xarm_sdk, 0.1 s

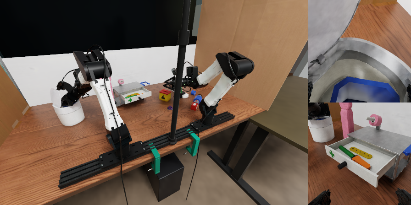R 292 -129 206, 59 79 -14, 80 -60 0, 61. L 448 487 148, 38 77 -52, 92 -39 8, 84. Camera -386 284 528, 77 -37 -51, -43 -90 0
right.set_servo_cartesian([292.2, -129.0, 206.2, 179.5, -81.9, 53.6])
right.set_gripper_position(548)
left.set_servo_cartesian([448.2, 487.5, 148.1, 170.7, -58.2, 74.7])
left.set_gripper_position(754)

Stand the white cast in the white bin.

right.set_servo_cartesian([294.8, -118.0, 203.3, 197.2, -79.3, 33.5])
right.set_gripper_position(305)
left.set_servo_cartesian([442.5, 474.8, 158.0, 171.3, -58.3, 74.0])
left.set_gripper_position(753)
